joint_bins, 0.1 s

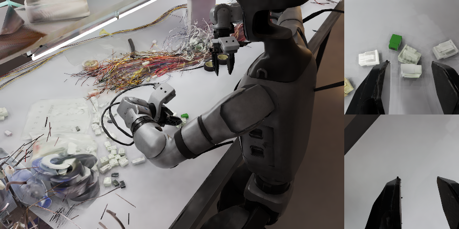R joints -69 -85 70 9 28 -38 89, 203 -212 109, -30 29 -91, 70 71 -1, 36. L joints -53 36 -44 20 -17 4 -76, 254 -9 37, -29 -77 -56, -94 35 1, 41. Camera -156 624 656, 43 -65 -63, -83 -55 0

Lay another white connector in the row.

128 128 128 128 128 128 128 115 128 127 128 130 128 126 128 129
